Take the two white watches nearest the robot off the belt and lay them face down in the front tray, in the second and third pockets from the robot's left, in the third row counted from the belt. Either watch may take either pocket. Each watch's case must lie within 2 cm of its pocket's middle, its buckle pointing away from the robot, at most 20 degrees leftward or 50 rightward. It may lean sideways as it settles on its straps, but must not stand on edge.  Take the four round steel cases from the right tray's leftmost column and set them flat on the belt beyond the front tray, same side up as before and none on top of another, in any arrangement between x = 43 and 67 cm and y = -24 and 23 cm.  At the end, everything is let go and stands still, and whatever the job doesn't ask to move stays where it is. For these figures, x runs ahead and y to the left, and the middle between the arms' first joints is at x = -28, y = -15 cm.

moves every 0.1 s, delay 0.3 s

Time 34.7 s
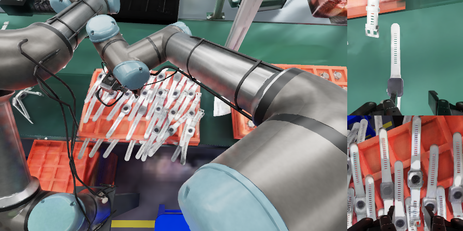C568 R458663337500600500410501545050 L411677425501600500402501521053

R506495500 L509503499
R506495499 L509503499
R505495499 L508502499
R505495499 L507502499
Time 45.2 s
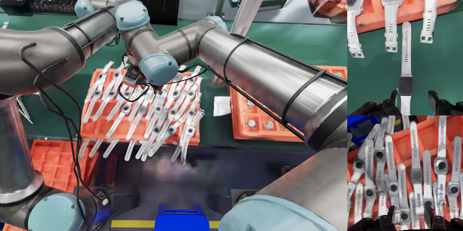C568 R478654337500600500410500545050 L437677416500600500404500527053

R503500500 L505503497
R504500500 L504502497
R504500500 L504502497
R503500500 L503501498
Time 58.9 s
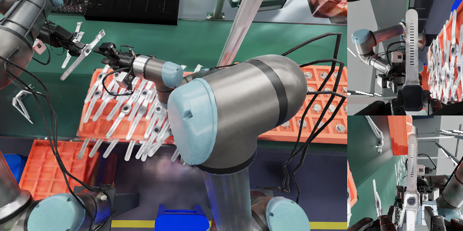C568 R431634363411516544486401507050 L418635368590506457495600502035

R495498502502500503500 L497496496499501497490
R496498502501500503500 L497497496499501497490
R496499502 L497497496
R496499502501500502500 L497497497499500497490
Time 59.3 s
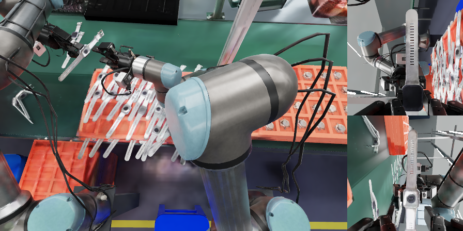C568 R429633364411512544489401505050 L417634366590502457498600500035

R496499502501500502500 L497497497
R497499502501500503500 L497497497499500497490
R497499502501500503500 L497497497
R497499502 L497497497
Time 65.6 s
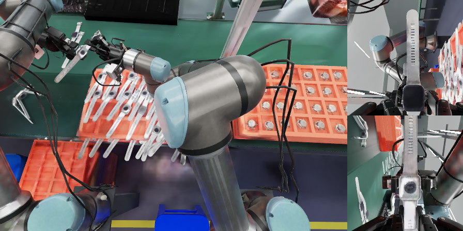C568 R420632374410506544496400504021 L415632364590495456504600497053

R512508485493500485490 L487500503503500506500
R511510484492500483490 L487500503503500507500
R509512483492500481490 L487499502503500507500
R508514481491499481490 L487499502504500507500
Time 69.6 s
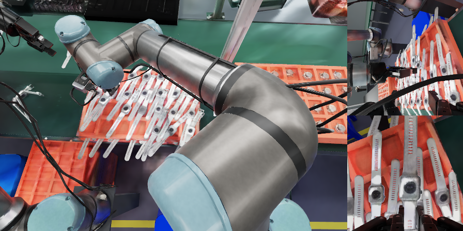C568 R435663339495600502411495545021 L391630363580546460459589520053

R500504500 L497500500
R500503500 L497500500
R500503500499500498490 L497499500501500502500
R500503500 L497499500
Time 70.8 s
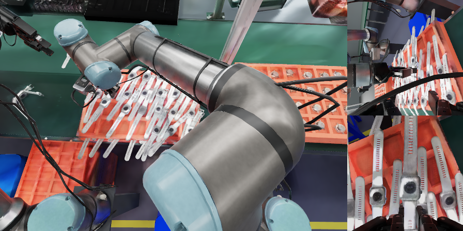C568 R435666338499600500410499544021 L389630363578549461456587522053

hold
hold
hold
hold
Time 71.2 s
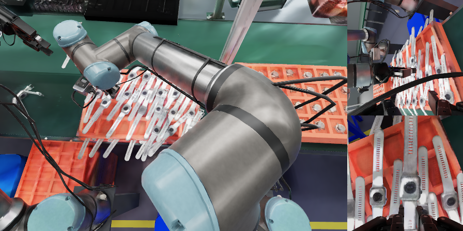C568 R435667338500600500410500544021 L389630363577550462455586522053

hold
R500506500
R500512500
R500517500
R500522499500501500490
R500524499
R500521499
R500518499
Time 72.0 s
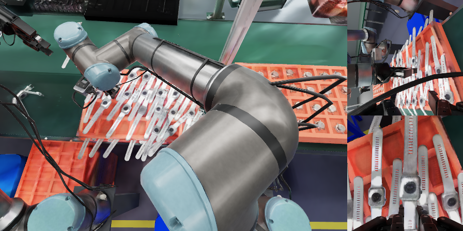C568 R435669338500600500410500545021 L389630363577550461455586522053

R500516500
R500513500
R500511500
R501508500
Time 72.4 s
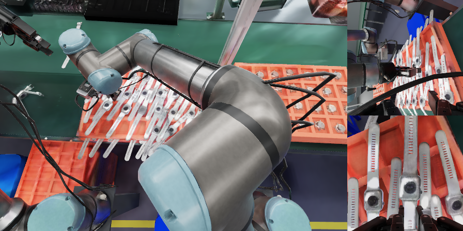C568 R435674338500600500411500545021 L389630363577550461455586522053

R501506500
R501504500499500500514
R501503500499500500513
R501502500500500500513
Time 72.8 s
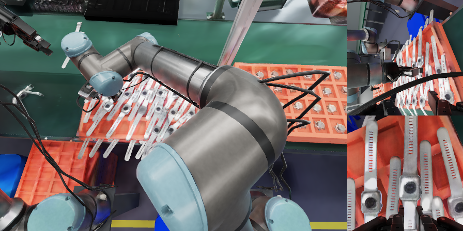C568 R435676338500600500411500545021 L389630363577550462455586522053

R501501500500500500513
R500500500500500500512
hold
hold
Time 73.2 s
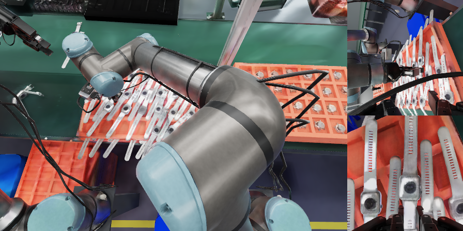C568 R435677338500600500411500545035 L389630363577550462455586522053

hold
R500494500
R500488500
R500486500
R500480500500500501526
R500477500500500501526
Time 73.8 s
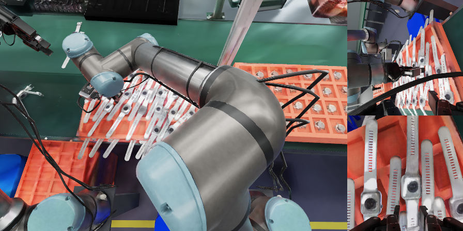C568 R435677338501600500411501545034 L389630363577550462455586522053

R500475500500500501526
R499474500500500500526
R499473500500500500514
R499475500
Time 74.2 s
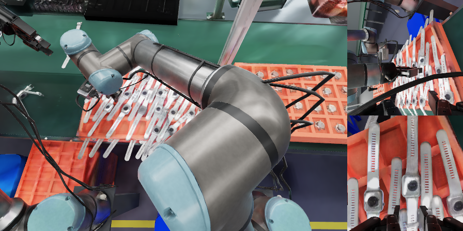C568 R435673338500600500411500545045 L389630363577550462455586522053

R499481500
R500486500
R500491500
R500494500
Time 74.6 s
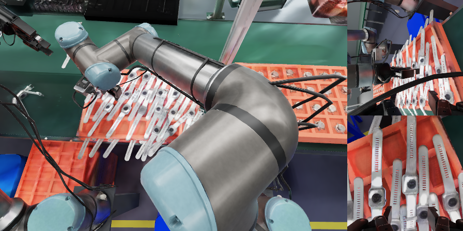C568 R435667338500600499411501545060 L389630363577550461455586522053

R500496500
R499497500
R499497500
hold
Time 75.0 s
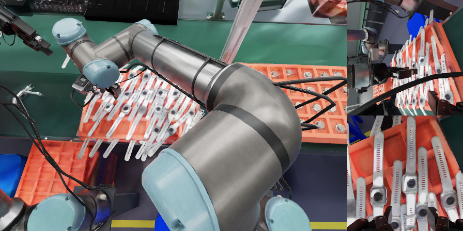C568 R435666338500600499411501545060 L389630363577550461455586522053

hold
hold
hold
hold
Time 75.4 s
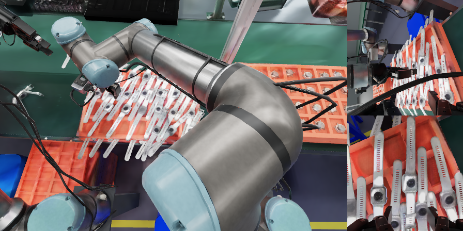C568 R435665338500600500411500545060 L389630363577550461455586522053

hold
R503500500
R509499501500497500500
R518496502500494500500
R530493504500489500500
R542490505500485500500
R554488504500481500500
R564486502500477500500
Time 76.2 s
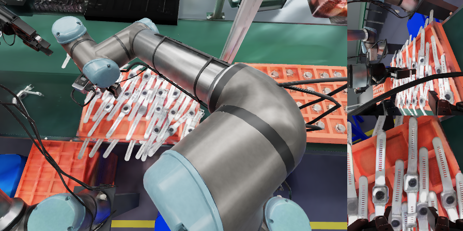C568 R438664338500600500410500543060 L389630363577550461455586522053

R572485500500474500500
R579486496500472500500
R584487493500470500500
R587489488500468500500
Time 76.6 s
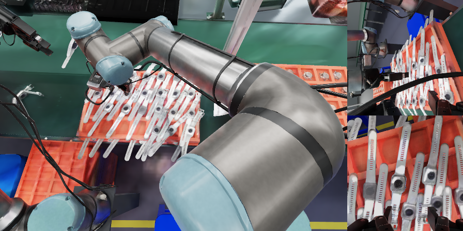C568 R450661339500600500404500527060 L389630363577550461455586522053

R587491484500467500500
R586493480500467500500
R583496476500467500500
R579499473500468500500
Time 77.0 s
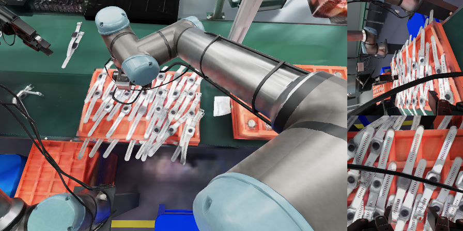C568 R470657337500600500400500502060 L389630363577550461455586522053

R573502472500470500500
R566504471500472500500
R557505473500475500500
R548505475500479500500
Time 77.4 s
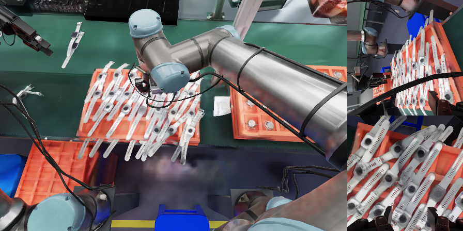C568 R490656331500600500403500475060 L389630363577550461455586522053

R538505479500483500500
R528504484500488500500
R518504490500492500500
R511503494500495500500
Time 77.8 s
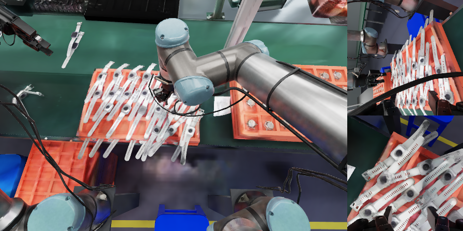C568 R503657325500600500410500456060 L389630363577550461455586522053

R506502497
R503501499
hold
hold
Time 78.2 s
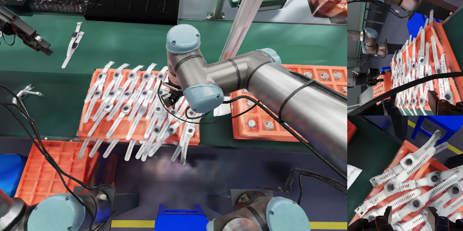C568 R507658323500600500413500451060 L389630363577550461455586522053

hold
hold
R502501500
R505500501500499500500
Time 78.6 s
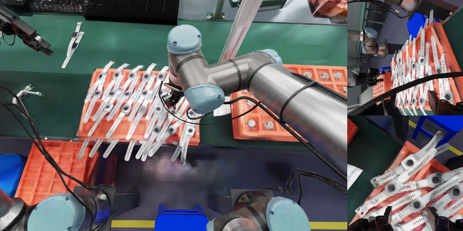C568 R507658323500600500413500450060 L389630363577550461455586522053

R512500502500497500500
R519500503500494500500
R528500504500491501500
R536500505500489501500
R543500505501486501500
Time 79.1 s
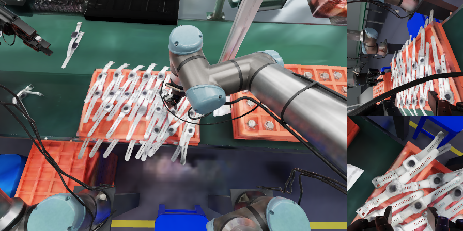C568 R509658323500600500414500449060 L389630363577550461455586522053

R550501504501484501500
R555501503501482500500
R560502501501480500500
R563502499501479500500
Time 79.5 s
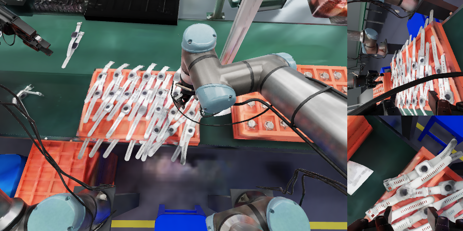C568 R517658324500600500419500442060 L389630363577550461455586522053

R566503496501477500500
R568504493501477500500
R568505490501476500500
R567506488501475500500
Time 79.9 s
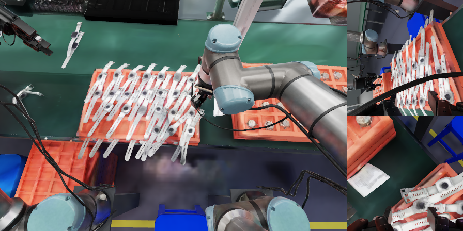C568 R533658324499600501431500428060 L389630363577550461455586522053

R565507485502475500500
R563508483502475500500
R560508480502475499500
R557509479501476499500
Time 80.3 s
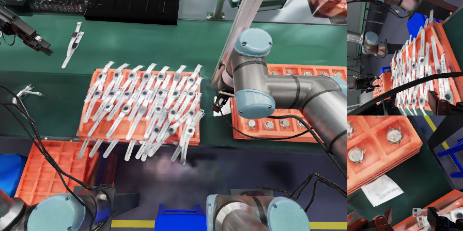C568 R549660322499600502447501415060 L389630363577550461455586522053

R553509478501477499500
R548509478501478499500
R543509478501479499500
R538509479501481499500
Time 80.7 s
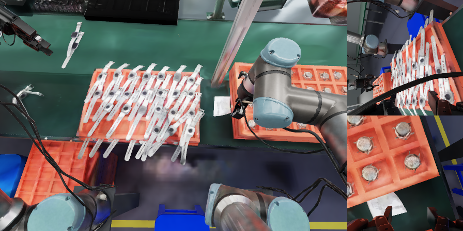C568 R564662317499600503465503406060 L389630363577550461455586522053

R533509480501482499500
R529508482501485499500
R524507484501487499500
R518505487501490499500
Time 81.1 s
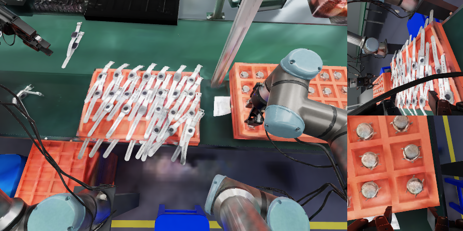C568 R574664312500600504482504402060 L389630363577550461455586522053

R513504491500493499500
R508502494500495500500
R504501497
R502501498
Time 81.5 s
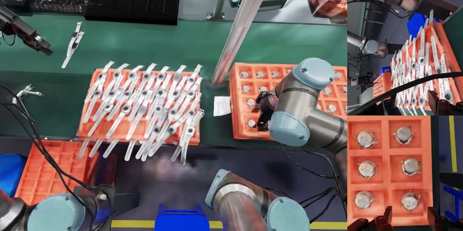C568 R580665308500600504492504400060 L389630363577550461455586522053

hold
hold
hold
hold
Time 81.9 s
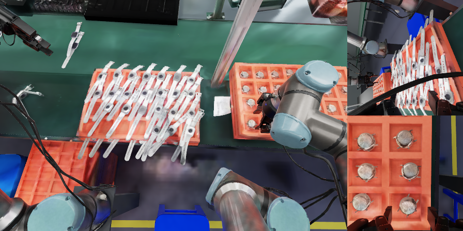C568 R581666307500600504495504400060 L389630363577550461455586522053

hold
R499505502501500500481
R498511503502500500481
R498517504503500499481
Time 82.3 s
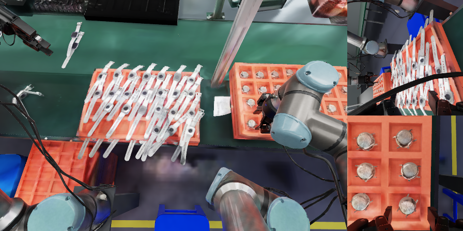C568 R581666307500600504495504400060 L389630363577550461455586522053

R497521505504500499490
R498520504503500500492
R498519503
R499515502
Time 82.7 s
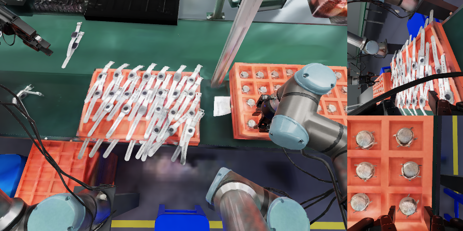C568 R580669308500600506495506400041 L389630363577550461455586522053

R500512501
R500509501
R500507500
R500504503
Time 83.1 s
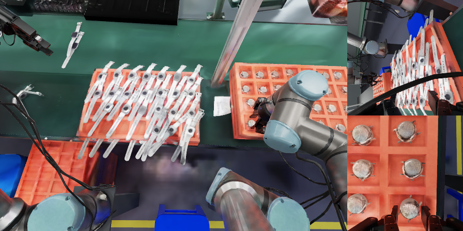C568 R580672308500600507495507400041 L389630363577550461455586522053

R501502505
R501501507
R501500509
R501499508
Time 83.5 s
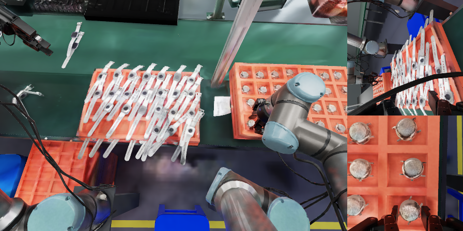C568 R580674309500600508495508400041 L389630363577550461455586522053

R501499506
R500500502499500499500
R500501499497500499500
R500502499497500499500
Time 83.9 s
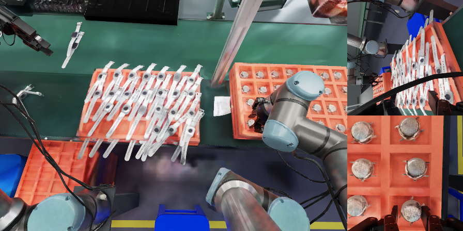C568 R580675310499600507495507400041 L389630363577550461455586522053

R500503499497500500500
R501503500
R501503500
R501502501499500500460
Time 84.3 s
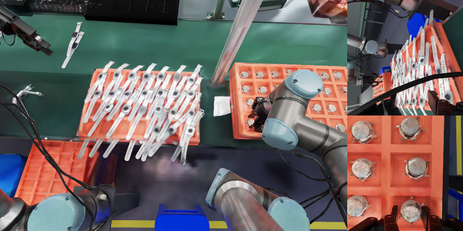C568 R580675310500600505495505400041 L389630363577550461455586522053

R501501501500500500460
R501501501500500499460
hold
R501500501500500499466
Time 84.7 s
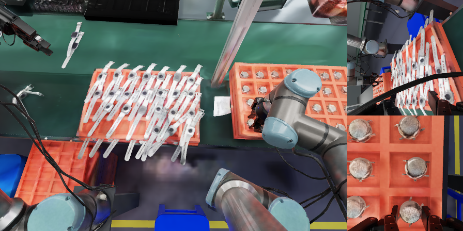C568 R580676310499600504495504400041 L389630363577550461455586522053

R500500501500500500466
R500500500500500500466
hold
R500493500
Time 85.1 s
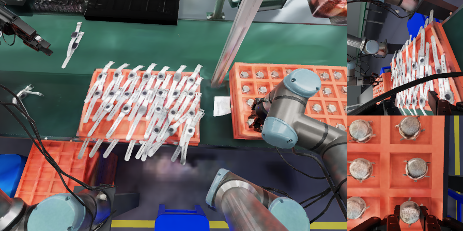C568 R580676310500600504495504400034 L389630363577550461455586522053

R500487500
R500482500
R500480500
R499478499
R499477498
R499476498
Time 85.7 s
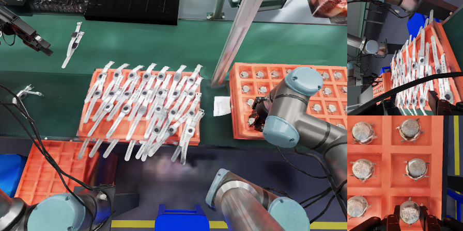C568 R580673310500600504495504400034 L389630363577550461455586522053

R500481498
R500486498
R500492499
R500496499
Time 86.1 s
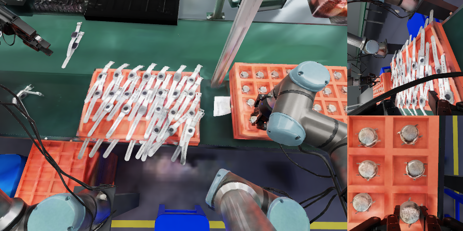C568 R580668310500600504495504400034 L389630363577550461455586522053

R500498499
hold
hold
hold
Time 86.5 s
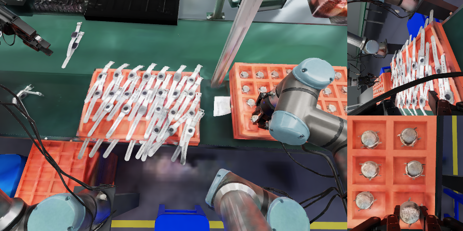C568 R580666310500600504495504400034 L389630363577550461455586522053

hold
hold
R498498503
R492493509500501500490
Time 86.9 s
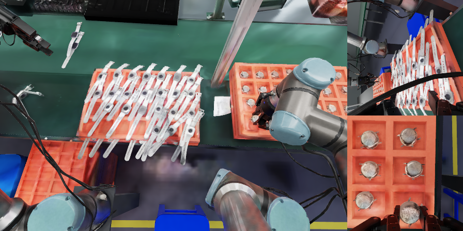C568 R580666309500600504495504400034 L389630363577550461455586522053

R482485519500502501490
R468476530499504501490
R452467540499505501490
R435459548498506501490
R418453552498507501490
R401450552498508501490
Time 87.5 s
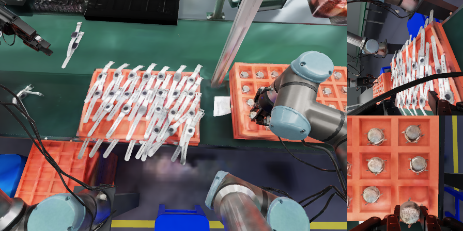C568 R575662314499600504493504400034 L389630363577550461455586522053

R385449549498509500490
R407461535498507500490
R398462528498507500490
R392464520498507500490
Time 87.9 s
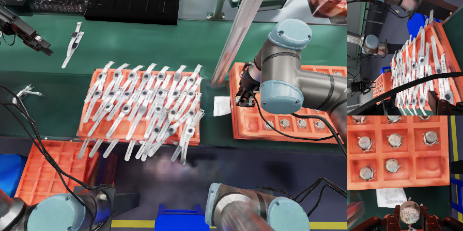C568 R556650327499600503487503401034 L389630363577550461455586522053

R383463513498507499490
R379465506498507499490
R385469498499506499490
R401475493499505499490
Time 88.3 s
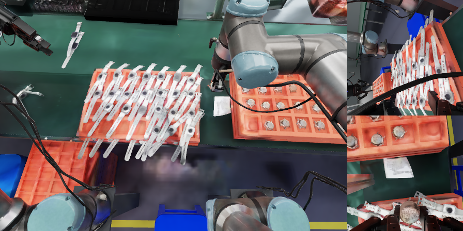C568 R531641334499600501481501402034 L389630363577550461455586522053

R425482492499504499490
R450489493
R471494495
R485497497
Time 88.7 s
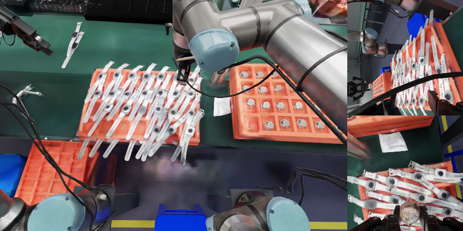C568 R505633334500600500476500403034 L389630363577550461455586522053

R492499499
R496500500
R498501500
hold
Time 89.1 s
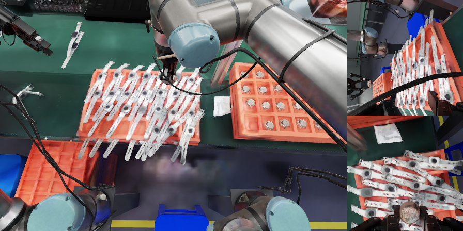C568 R498632333500600500475500403034 L389630363577550461455586522053

hold
hold
hold
R499501506
